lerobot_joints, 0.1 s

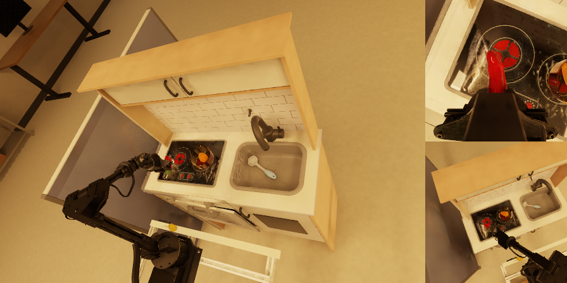R joints 32 6 37 -4 26 9, 264 154 74, 31 15 -94, 42 -91 -1, 20. Camera 16 -499 744, 40 54 -74, 29 -84 -46
{"j1.pos": 31.6, "j2.pos": 6.4, "j3.pos": 37.0, "j4.pos": -3.5, "j5.pos": 26.2, "j6.pos": 9.1, "grip.pos": 41}

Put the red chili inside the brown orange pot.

{"j1.pos": 31.0, "j2.pos": 5.2, "j3.pos": 36.1, "j4.pos": -3.0, "j5.pos": 28.8, "j6.pos": 8.1, "grip.pos": 19}
